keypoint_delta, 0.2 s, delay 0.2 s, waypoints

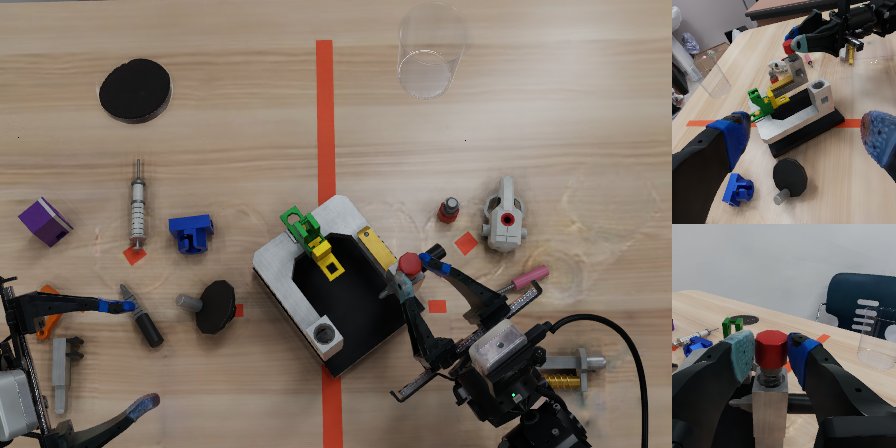R 70 683 176, -60 -18 78, 80 -3 60, 21. L -156 619 89, 94 16 30, 25 30 -92, 69. Camera 816, 0 95 30, 100 0 0

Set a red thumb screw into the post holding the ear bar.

R500506502517499511483500486 L500500499501503497499499505
